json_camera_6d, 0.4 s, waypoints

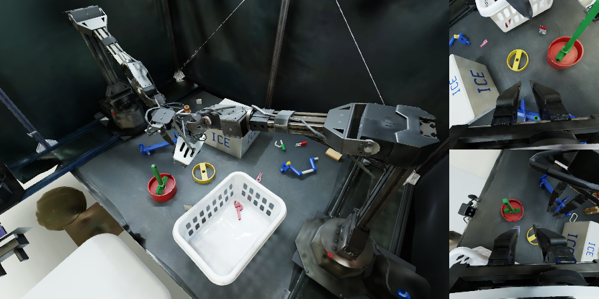R -136 19 653, -51 41 76, 26 -76 59, 28. L -160 -16 783, 46 85 24, -85 50 -15, 19. Camera 654, 0 -68 -73
{"right": {"position": [-0.136, 0.019, 0.653], "rotation": [-0.821, -0.498, -0.280, 0.263, -0.764, 0.589], "gripper": 0.028}, "left": {"position": [-0.160, -0.016, 0.783], "rotation": [0.250, 0.132, -0.959, -0.850, 0.504, -0.152], "gripper": 0.019}}

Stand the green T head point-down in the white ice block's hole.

{"right": {"position": [-0.184, 0.052, 0.647], "rotation": [-0.864, -0.406, -0.299, 0.137, -0.760, 0.636], "gripper": 0.027}, "left": {"position": [-0.182, -0.006, 0.771], "rotation": [0.206, 0.043, -0.978, -0.835, 0.528, -0.153], "gripper": 0.018}}
